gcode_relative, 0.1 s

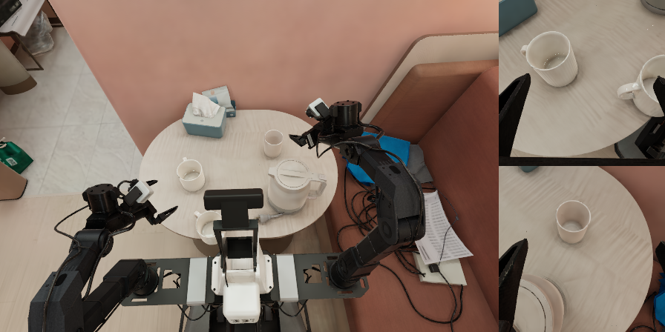R 382 -210 283, 71 41 -57, 55 -83 10, 101. L 192 226 222, 64 -62 -46, -74 -66 -15, 101. Camera -162 -13 963, 52 -2 -86, -3 -100 0

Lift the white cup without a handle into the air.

T1 G91 G1 X6.5 Y2.7 Z-5.4 A-0.1 B0.4 C0.3 S101.0
T2 G91 G1 X3.0 Y-2.3 Z-0.6 A-0.2 B0.4 C-1.1 S101.0
